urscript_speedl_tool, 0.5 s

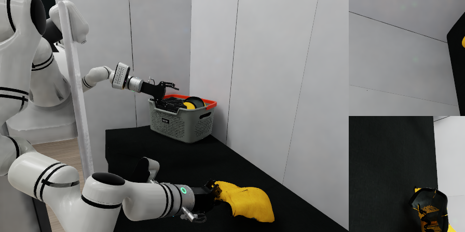R 112 351 421, 66 46 60, 44 -88 19, 10. L -4 156 754, 92 24 -30, -30 94 -18, 61. Camera 460, 0 30 95, 100 0 0

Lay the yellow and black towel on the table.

speedl(in_tool([0.006, -0.116, 0.007, 0.02, 0.00, 0.00]), a=5) # right
rq_move(255) # right
speedl(in_tool([0.000, 0.000, 0.000, 0.00, 0.00, 0.00]), a=5) # left
rq_move(0) # left
